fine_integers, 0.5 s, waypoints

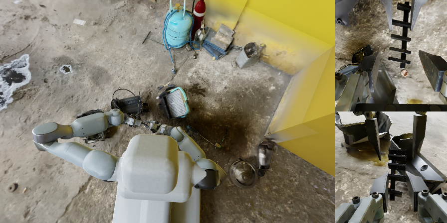R 335 144 235, 31 85 -43, 94 -21 26, 24. L 345 186 242, 19 -32 -93, -94 21 -26, 50. Camera 12 -43 1502, 32 1 -95, 6 -100 1
33542,14443,23515,-16839,-15910,-13098,2410,34463,18558,24159,18518,-24084,5821,4988

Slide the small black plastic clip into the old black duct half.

33442,14466,23448,-16814,-15929,-13079,0,34492,18538,23632,18571,-23995,5817,0
